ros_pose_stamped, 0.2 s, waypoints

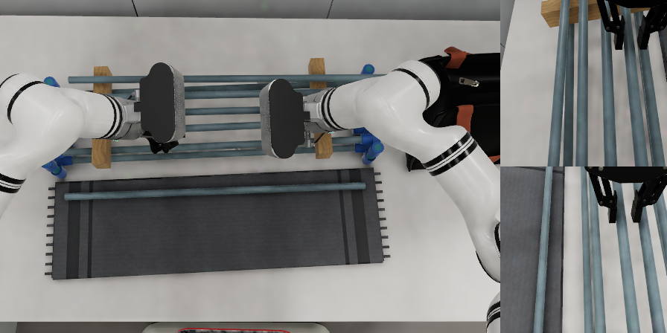R 435 -57 143, 21 39 -90, 97 5 24, 20. L 428 100 143, 24 -36 -90, -97 -4 -24, 21. Camera 145 -4 981, 25 -2 -97, 0 -100 2
right_pose: {position: {x: 0.4346, y: -0.0572, z: 0.1429}, orientation: {x: -0.653, y: -0.723, z: -0.219, w: 0.055}}
right_gripper: {position: 0.0201}
left_pose: {position: {x: 0.4276, y: 0.0996, z: 0.1431}, orientation: {x: 0.688, y: -0.691, z: 0.218, w: 0.043}}
left_gripper: {position: 0.0209}

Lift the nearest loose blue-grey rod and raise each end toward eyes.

right_pose: {position: {x: 0.4356, y: -0.0570, z: 0.1331}, orientation: {x: -0.653, y: -0.723, z: -0.218, w: 0.057}}
right_gripper: {position: 0.0196}
left_pose: {position: {x: 0.4286, y: 0.1003, z: 0.1323}, orientation: {x: 0.689, y: -0.690, z: 0.217, w: 0.043}}
left_gripper: {position: 0.0200}
